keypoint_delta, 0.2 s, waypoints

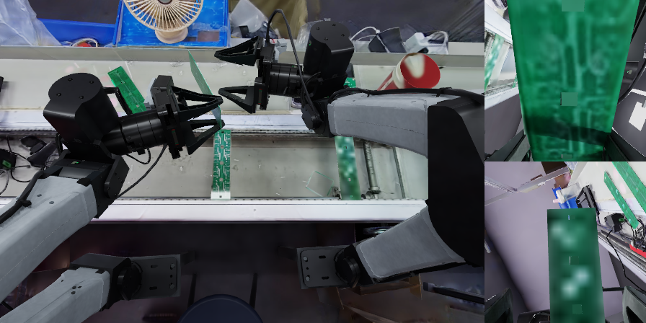R -22 390 299, -98 10 18, 3 94 -35, 75. L -34 367 202, 93 12 34, -1 -93 36, 47. Camera 684, 3 95 30, 100 -3 0

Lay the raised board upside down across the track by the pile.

R502496495498491489498501492 L499491502500507495500488506
